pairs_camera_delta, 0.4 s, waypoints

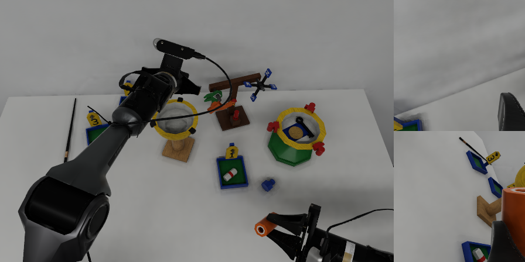R 152 193 605, -86 -25 45, 12 -95 -29, 27. L -49 -142 762, 16 -31 94, 94 34 -5, 17. Camera 782, 0 -52 -86

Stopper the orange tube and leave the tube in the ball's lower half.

R: position x=+0 y=+0 z=+0 grip=-27 | L: position x=+155 y=+91 z=-30 rotation rx=-11.5 ry=+6.7 rz=+15.7 grip=+1
